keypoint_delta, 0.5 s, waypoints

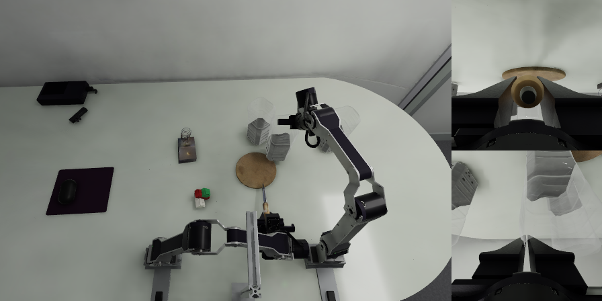R 248 742 561, 1 81 58, -100 0 2, 2. L 135 928 268, -1 62 79, -100 0 -2, 24. Camera 989, -2 86 51, 100 2 0

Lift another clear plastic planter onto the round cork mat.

R444497457490500501499500499 L500500500525500500476500500
